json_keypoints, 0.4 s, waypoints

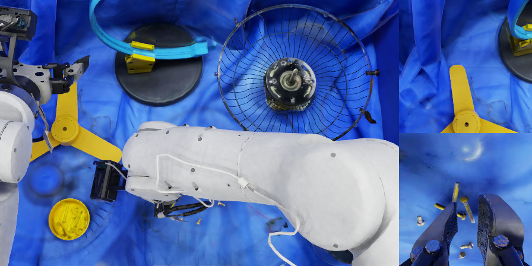R 359 53 19, 0 0 -100, 99 -17 0, 16. L 553 237 207, 79 -12 -61, -16 -99 -1, 120. Camera 186 4 1022, 27 -1 -96, -3 -100 0
{"right": {"points": [359.4, 53.1, 138.7, 341.2, 56.0, 18.8, 377.0, 49.9, 18.7]}, "left": {"points": [459.1, 251.6, 279.6, 542.5, 168.0, 206.2, 564.4, 306.5, 207.4]}}

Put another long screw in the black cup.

{"right": {"points": [359.1, 52.8, 129.7, 341.1, 55.5, 9.7, 377.1, 49.5, 9.7]}}
